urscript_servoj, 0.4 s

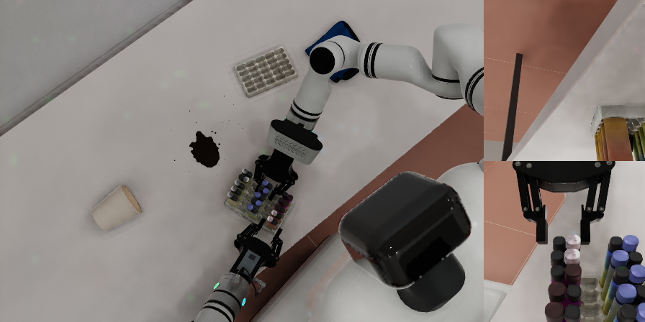R joints 38 107 -125 -46 95 64 -102, 261 -34 20, -16 63 -76, 97 25 0, 26. L joints -11 -87 163 81 0 20 -203, 195 29 72, 22 -83 -52, 97 25 1, 31. Camera 117 178 1203, 18 -18 -97, -70 -71 0
servoj([0.6715, 1.8597, -2.1854, -0.8060, 1.6587, 1.1251, -1.7844]) # right
rq_move(148) # right
servoj([-0.1984, -1.5204, 2.8408, 1.4159, 0.0009, 0.3486, -3.5462]) # left
rq_move(129) # left

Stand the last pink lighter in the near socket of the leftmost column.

servoj([0.6591, 1.8475, -2.1906, -0.8521, 1.6466, 1.1155, -1.7567]) # right
rq_move(125) # right
servoj([-0.1371, -1.2463, 2.8250, 1.6409, -0.0119, 0.3941, -3.5621]) # left
rq_move(130) # left
